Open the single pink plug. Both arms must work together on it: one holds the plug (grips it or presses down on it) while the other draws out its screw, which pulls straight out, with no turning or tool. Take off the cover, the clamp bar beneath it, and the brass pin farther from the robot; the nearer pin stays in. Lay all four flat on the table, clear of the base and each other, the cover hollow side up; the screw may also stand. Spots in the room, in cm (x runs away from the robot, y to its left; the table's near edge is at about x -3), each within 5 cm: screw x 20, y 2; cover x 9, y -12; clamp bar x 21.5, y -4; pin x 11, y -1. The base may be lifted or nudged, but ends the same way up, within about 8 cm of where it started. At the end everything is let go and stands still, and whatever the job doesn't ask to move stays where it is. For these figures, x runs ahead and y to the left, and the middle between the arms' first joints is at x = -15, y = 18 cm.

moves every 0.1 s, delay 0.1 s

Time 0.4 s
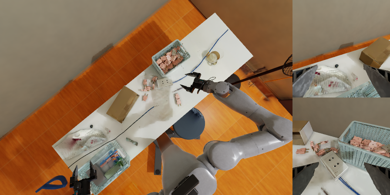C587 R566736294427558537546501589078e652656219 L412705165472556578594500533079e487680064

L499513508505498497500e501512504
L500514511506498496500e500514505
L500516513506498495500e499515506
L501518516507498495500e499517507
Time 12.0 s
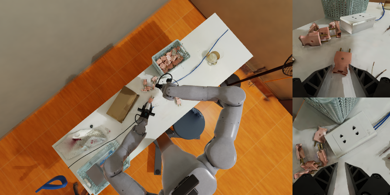C587 R532764282496598520594511466011e609676258 L510783255528550582595500468028e457693161

R456537448487510499500e453537497
R464531449488509499500e461532493
R473523458490507498500e471525492
R484514472494504499500e482516494
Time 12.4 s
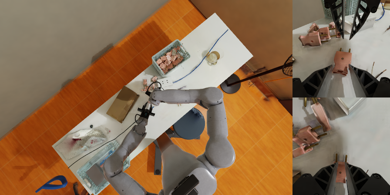C587 R516776264499600504587502452011e592688258 L510783255528550582595500468028e457693161

R493506487e493507497
R499502497
hold
hold
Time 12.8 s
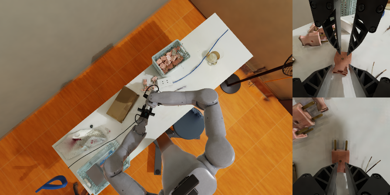C587 R513779259500600500586500449011e588692257 L510783255528550582595500468028e457693161

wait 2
R499502499
R498506500
R498508500
R500508499
R501508499
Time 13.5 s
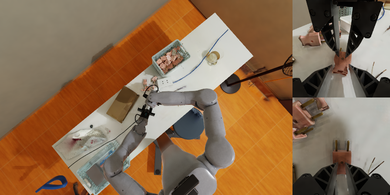C587 R512781259499600500586501449011e588693256 L510783255528550582595500468028e457693161

R501506499e500508496
R501505499e501507496
R501504499
R502503499
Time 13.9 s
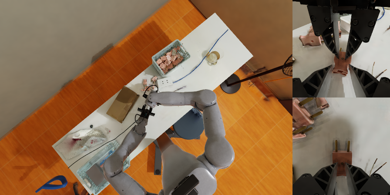C587 R512782259499600500586501449011e587694255 L510783255528550582595500468028e457693161

R500500500
hold
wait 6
R500500500500500500495
R500500500500500500495
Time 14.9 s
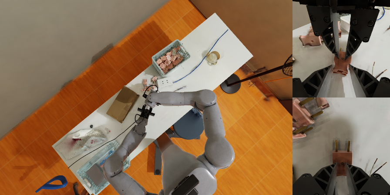C587 R512782259500600500586500449009e587695255 L510783255528550582595500468028e457693161

R500501500500500500495
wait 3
R500499500500500501508
R500497500
R500494500
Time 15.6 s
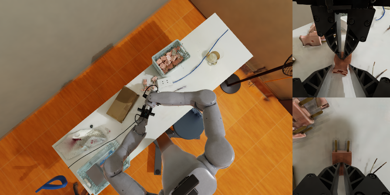C587 R512782259499600500586501449004e587694255 L510783255528550582595500468028e457693161

R500491500
R500488501
R499485501
R499490501
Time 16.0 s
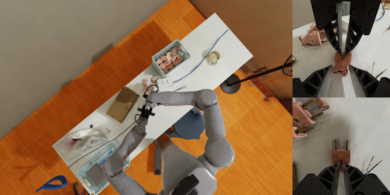C587 R512779259500600500586500450004e588693256 L510783255528550582595500468028e457693161

R499495501
R500498501
hold
hold
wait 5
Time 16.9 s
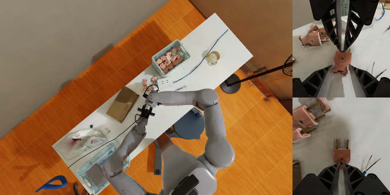C587 R512777259499600500586501449004e589692256 L510783255528550582595500468028e457692161

R500497500 L500499500
R500494500 L500498500
R500491500 L500496500
R500490500 L499495501
R499490500 L499494501
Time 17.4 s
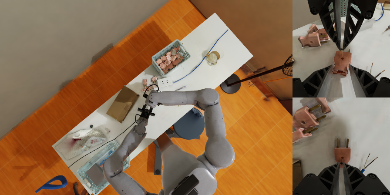C587 R512774259499600500586501449004e589692257 L511782255528550582595500467028e457692161

R499490501 L499493501
R500491501 L498493499
R500492501 L497492498
R500495500 L496493493
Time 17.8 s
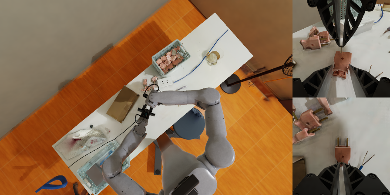C587 R512771259499600500586501449004e590690257 L511780254528550582595500467028e456690160

R499497500 L495494489
R500498500 L495496490
L496497492
L497497493
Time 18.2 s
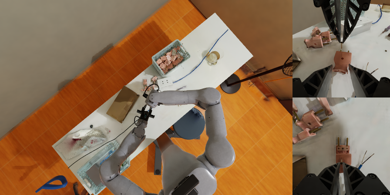C587 R512769259499600500586501449004e590690258 L509778251528550582595500468028e453688158

L497498493
L497498495
L497499495
R500499500 L497499495
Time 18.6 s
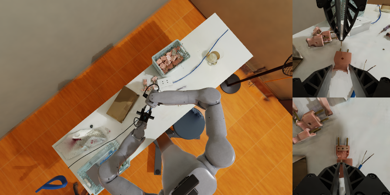C587 R512769259499600500586501449004e590689258 L508777249528550582595500467028e452688156

L497498495
L498498497
hold
hold
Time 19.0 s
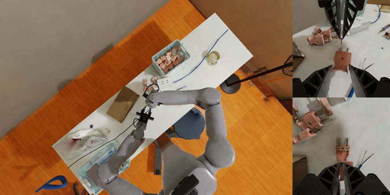C587 R512769259499600500586501449004e590689258 L508776247528550582595500468028e451687155

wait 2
L501498498501501499500e499499499
L504492493504506497500e496497495
L508486485508513495500e493493489
L508481475510518494500e490491484
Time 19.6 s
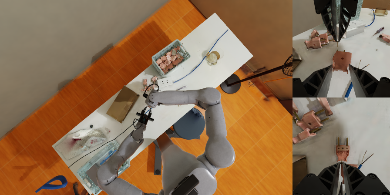C587 R512769259499600500586501449004e590689258 L510773245536545582592498461028e450686154

L509479464510521494500e489489481
L508478457510522494500e490488481
L507480454509521495500e491489482
L504486459507517497500e493491485
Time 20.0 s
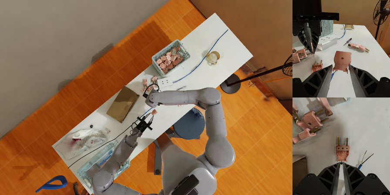C587 R512769259499600500586501449004e590689258 L516764230564527571575498434027e446682147

L501492473504510499500e496494490
L499498489501504500500e498497496
L500499498
hold
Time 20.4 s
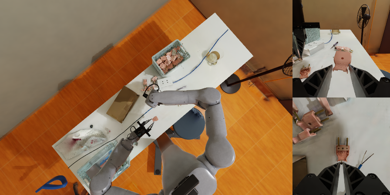C587 R512769259499600500586501449004e590689258 L517761220574523564565500424027e445680143

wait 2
R512512498e507499500
R535534493500499499500e523498499
R546541490e528498497
R532525492499500497500e517499498
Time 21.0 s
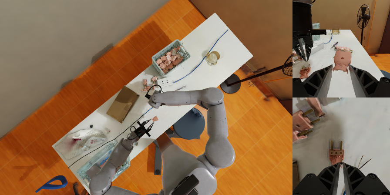C587 R519776258498600501586502450004e594689257 L517761220574523564565500424027e445680143

R511507498
hold
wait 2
R500504500
R500507500
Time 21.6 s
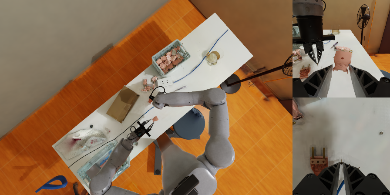C587 R524780257500600500586500450004e598689257 L517761220574523564565500424027e445680143

R501507499
R501505498e503511494
R501503499500500500514e504512494
R500502497499500500513
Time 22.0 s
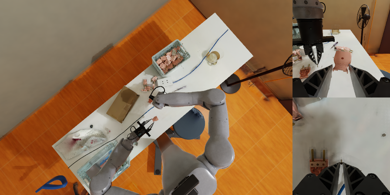C587 R524782257500600501586500450006e598690256 L517761220574523564565500424027e445680143

R501501498500500500508
hold
R500495499
R500491500
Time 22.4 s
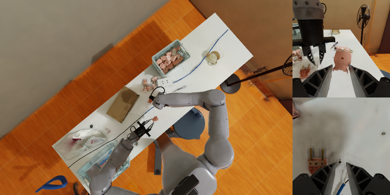C587 R524782256500600500586500450016e599692255 L517761220574523564565500424027e445680143

R499483501500500500520e504499500
R499477501500500500520e505496501
R499485500500500500511
R500495501
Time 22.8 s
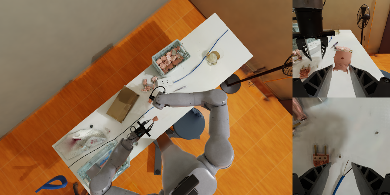C587 R524776256500600500587500450035e600691256 L517761220574523564565500424027e445680143

hold
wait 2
R494503504e495502500
R480510512e480506501
R468515516500499501500e468509500
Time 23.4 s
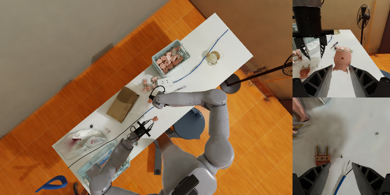C587 R523776258501600500586499449035e598691256 L517761220574523564565500424027e445680143

R471513512e471508499
R485507504e484504499
R495502500
hold
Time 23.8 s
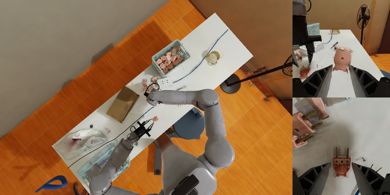C587 R514780262500600500587500450035e590693256 L517761220574523564565500424027e445680143

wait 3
R501503499
R501505499
R501506499500499499500
R501506499
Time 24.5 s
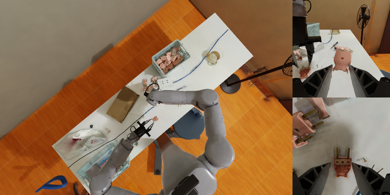C587 R514781262500600500587500450035e589693256 L517761220574523564565500424027e445680143

R501505499
R501504499
R501504499500499500500
R501503500
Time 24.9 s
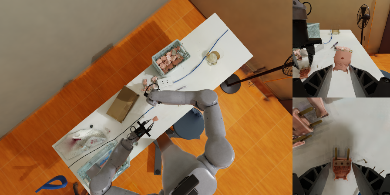C587 R514782262500600500587500451035e589694255 L517761220574523564565500424027e445680143

hold
hold
hold
R501500500500500500465
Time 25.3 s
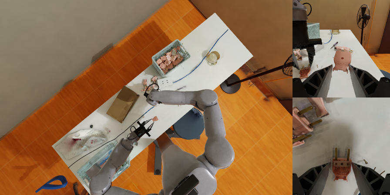C587 R514783262500600500588500452035e589694255 L517761220574523564565500424027e445680143

R500500500500500500465
R500500500500500500474
R500500500500500500474
R500498500500500500474
R500496500
R500491500
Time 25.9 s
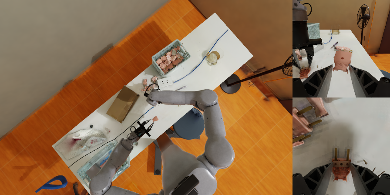C587 R515783262500600500588500452027e589694255 L517761220574523564565500424027e445680143

R499488500
R498483501
R499479501
R498485502
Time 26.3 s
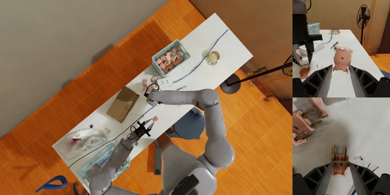C587 R515778261501600500588499452027e590693256 L517761220574523564565500424027e445680143

R498494502
hold
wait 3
R516507505e514501498
R547522512500502500490e540501494
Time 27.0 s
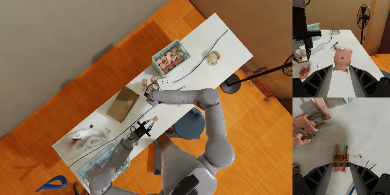C587 R515776262500600500588500452027e592691256 L517761220574523564565500424027e445680143

R560527513500503499490e547500491
R541517507500503498490e528499494
R513505501
hold
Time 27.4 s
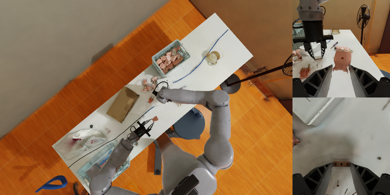C587 R531783266500600500586500449027e603691254 L517761220574523564565500424027e445680143

hold
hold
R499503500
R500506500
R500506500
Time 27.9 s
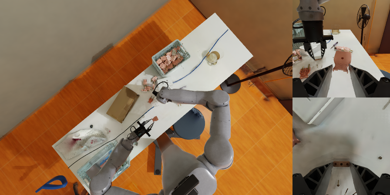C587 R530783266500600500586500449027e603692254 L517761220574523564565500424027e445680143

R501504499
R500502499499500500514
R501502500499500500511
R501501500500500500509e501506497
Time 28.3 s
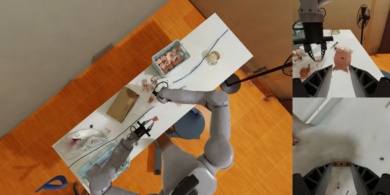C587 R531785266500600500586500449033e603692254 L517761220574523564565500424027e445680143

Re502506496
R500496497
R500491499
R500480502500500500476
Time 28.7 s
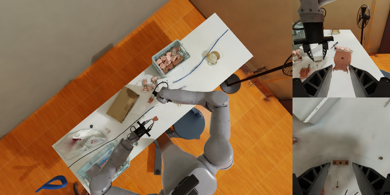C587 R531784265500600500586500449037e604693253 L517761220574523564565500424027e445680143

R500471503501500500476
R499479505501500501486
R499492504
R501499503
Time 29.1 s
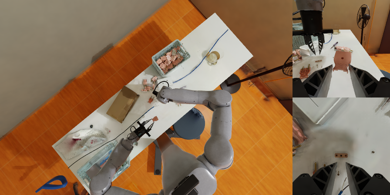C587 R530776265500600499586500450014e605690254 L517761220574523564565500424027e445680143

R500499502
R500499502
R500499502
hold
hold
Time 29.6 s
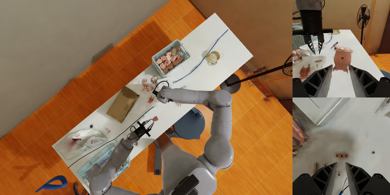C587 R530776265499600500586500450014e605690254 L517761220574523564565500424027e445680143

hold
hold
R491504501e490504501
R469511502500502500500e468510503
R449515502e449512504
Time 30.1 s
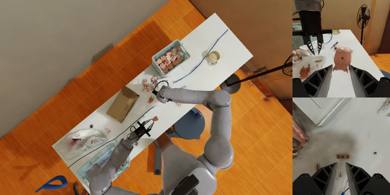C587 R528778266500600500586500449014e603691254 L517761220574523564565500424027e445680143

R452510499e453509502
R474503499e475503501
R492500499
hold
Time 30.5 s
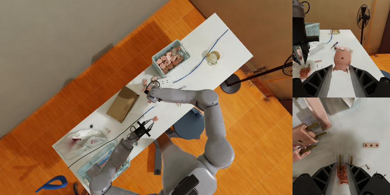C587 R515781266500600500585500448014e590694255 L517761220574523564565500424027e445680143

hold
hold
R499503500
R499506500
R499509500
